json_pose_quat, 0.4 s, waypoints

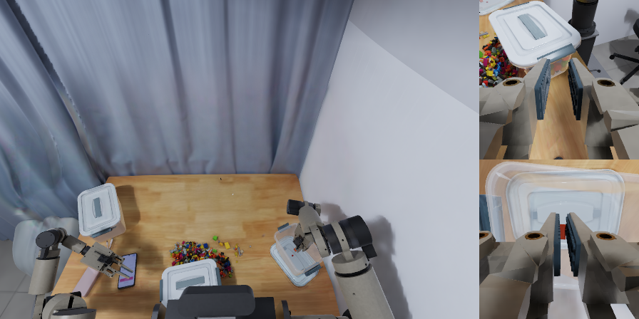R 373 -343 186, -4 3 -100, 86 51 -2, 5. L 265 407 231, -30 -79 -54, -94 35 -1, 16. Camera -84 -34 1258, 70 -3 -71, -3 -100 2
{"right": {"position": [0.373, -0.343, 0.186], "rotation": [0.024, -0.496, -0.868, -0.004], "gripper": 0.005}, "left": {"position": [0.265, 0.407, 0.231], "rotation": [0.395, 0.497, -0.722, 0.276], "gripper": 0.016}}

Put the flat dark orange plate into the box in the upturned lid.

{"right": {"position": [0.393, -0.378, 0.119], "rotation": [0.000, -0.534, -0.845, 0.001], "gripper": 0.002}}
